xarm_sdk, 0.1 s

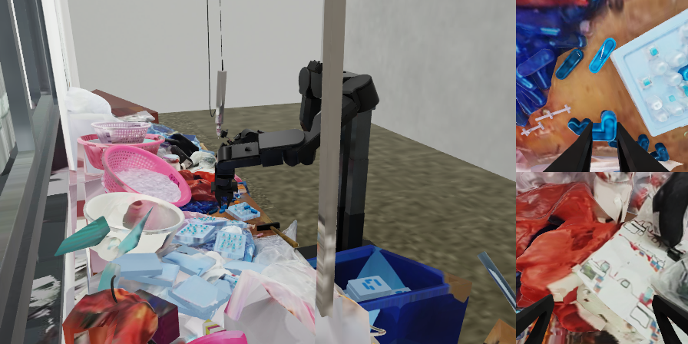R 450 -240 118, 80 -2 -60, -1 -100 3, 99. L 544 142 58, 0 -16 -99, -97 25 -4, 23. Camera 976 1756 807, -31 -89 -34, -94 33 0
right.set_servo_cartesian([450.3, -239.8, 117.6, 177.5, -52.9, 1.5])
right.set_gripper_position(843)
left.set_servo_cartesian([543.7, 141.7, 58.3, -177.9, -9.1, -105.0])
left.set_gripper_position(194)

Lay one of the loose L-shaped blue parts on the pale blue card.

right.set_servo_cartesian([450.2, -239.8, 117.4, 177.5, -52.9, 1.5])
left.set_servo_cartesian([513.4, 147.5, 56.3, -178.5, -9.8, -110.6])
left.set_gripper_position(141)
